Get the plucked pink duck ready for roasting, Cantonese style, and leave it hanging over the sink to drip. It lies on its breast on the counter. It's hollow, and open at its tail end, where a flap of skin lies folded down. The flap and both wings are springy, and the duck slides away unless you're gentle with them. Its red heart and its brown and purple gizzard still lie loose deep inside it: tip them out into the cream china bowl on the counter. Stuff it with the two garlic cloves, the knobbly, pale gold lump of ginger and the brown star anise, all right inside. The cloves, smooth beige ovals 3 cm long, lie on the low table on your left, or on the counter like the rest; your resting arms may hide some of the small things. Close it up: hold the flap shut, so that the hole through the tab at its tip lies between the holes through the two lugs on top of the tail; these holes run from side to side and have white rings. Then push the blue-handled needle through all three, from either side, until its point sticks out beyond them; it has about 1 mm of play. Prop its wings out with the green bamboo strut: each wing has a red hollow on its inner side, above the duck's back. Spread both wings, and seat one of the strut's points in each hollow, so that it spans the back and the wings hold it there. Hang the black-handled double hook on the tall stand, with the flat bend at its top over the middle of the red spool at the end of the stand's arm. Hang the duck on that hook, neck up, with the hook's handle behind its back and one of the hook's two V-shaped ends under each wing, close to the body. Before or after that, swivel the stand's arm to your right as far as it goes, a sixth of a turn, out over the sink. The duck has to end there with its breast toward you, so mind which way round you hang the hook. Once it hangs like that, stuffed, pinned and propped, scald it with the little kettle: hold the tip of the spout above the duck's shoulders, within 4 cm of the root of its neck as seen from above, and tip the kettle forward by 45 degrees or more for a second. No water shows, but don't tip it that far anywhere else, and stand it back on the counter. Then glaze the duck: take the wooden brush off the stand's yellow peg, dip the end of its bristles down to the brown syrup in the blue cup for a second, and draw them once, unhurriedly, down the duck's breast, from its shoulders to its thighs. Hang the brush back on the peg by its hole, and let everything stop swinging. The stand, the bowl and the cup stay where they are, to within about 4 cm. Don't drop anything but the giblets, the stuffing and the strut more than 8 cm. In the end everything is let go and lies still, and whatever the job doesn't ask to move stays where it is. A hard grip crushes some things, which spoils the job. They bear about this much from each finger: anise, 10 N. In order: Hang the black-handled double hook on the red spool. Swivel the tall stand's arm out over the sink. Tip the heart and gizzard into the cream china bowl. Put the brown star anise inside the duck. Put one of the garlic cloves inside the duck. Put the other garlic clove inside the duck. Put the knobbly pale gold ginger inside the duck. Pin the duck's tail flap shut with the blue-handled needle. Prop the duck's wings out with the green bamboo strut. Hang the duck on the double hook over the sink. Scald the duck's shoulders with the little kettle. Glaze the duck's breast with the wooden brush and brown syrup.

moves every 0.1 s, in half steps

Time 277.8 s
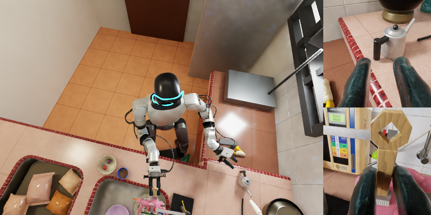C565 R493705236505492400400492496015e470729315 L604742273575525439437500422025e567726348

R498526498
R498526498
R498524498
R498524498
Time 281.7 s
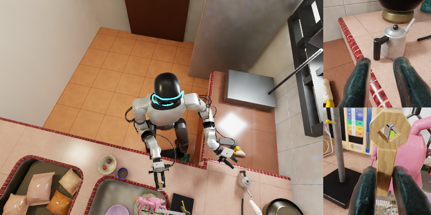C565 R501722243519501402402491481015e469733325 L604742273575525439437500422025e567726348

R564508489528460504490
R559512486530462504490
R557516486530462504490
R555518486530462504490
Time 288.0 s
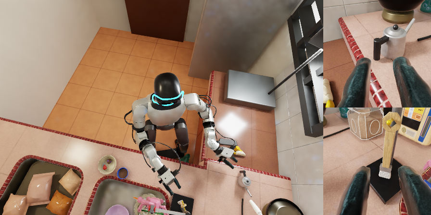C565 R518722240558530424421499439030e469724307 L604742273575525439437500422025e567726348

R491498517502492498500
R490498515502494498500
R490500515502494498500
R492500511
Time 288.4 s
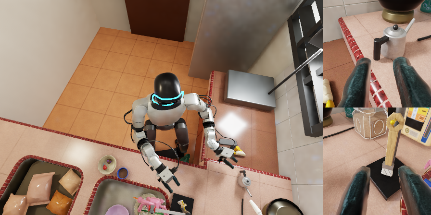C565 R517721243561530426423498436030e467724308 L604742273575525439437500422025e567726348

R495502505
R496504501
R494504499
R494504499
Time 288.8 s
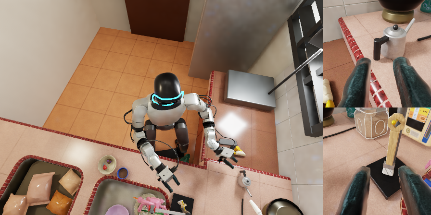C565 R517720243562530427424498435030e467724308 L604742273575525439437500422025e567726348

R494504499
R496504499
R498504500
hold
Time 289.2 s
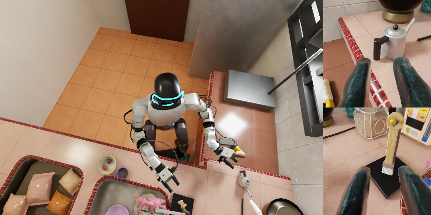C565 R517721243562530427424499435030e466724308 L604742273575525439437500422025e567726348

hold
hold
hold
hold
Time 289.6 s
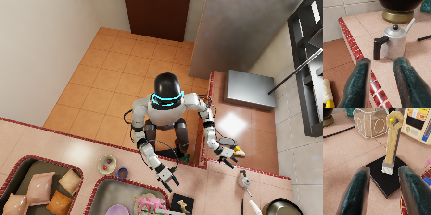C565 R517721243562530427424499435030e466724308 L604742273575525439437500422025e567726348

hold
hold
hold
hold
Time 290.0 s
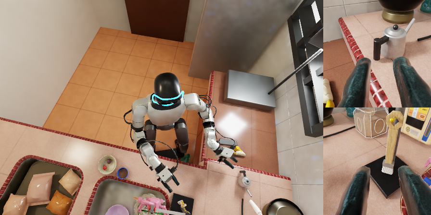C565 R517721243562530427424500435030e466724308 L604742273575525439437500422025e567726348

hold
hold
hold
hold
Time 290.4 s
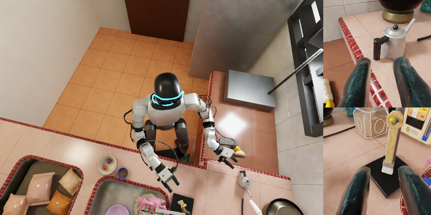C565 R517721243562530427424500435030e466724308 L604742273575525439437500422025e567726348

done
